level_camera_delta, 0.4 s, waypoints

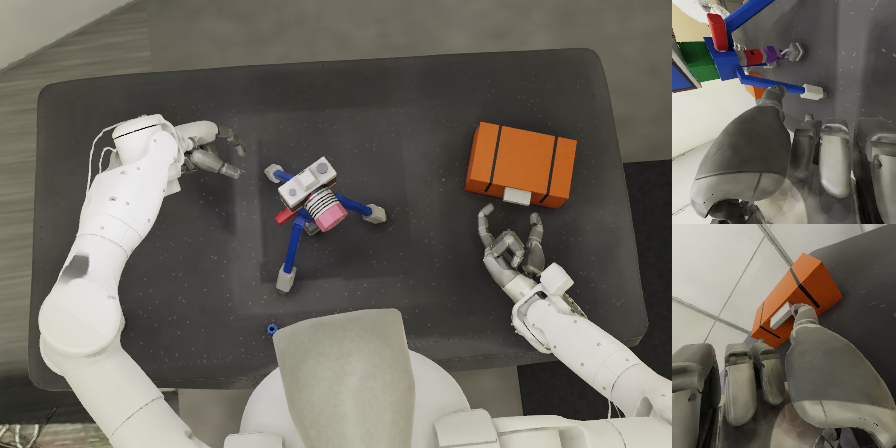R 337 1456 387, 21 -13 97, 98 1 -21, 71, tips -56 -57 199, -55 -140 198, -23 -77 97, -4 -81 91, 15 -88 82. L -180 1392 459, 62 70 -35, -19 57 80, 59, tips -50 65 200, -50 136 199, -21 75 100, -1 76 94, 18 83 84. Camera 1538, 0 97 24, 100 0 0

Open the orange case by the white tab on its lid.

R498516498500499501499i500500500 L500500500i500500500
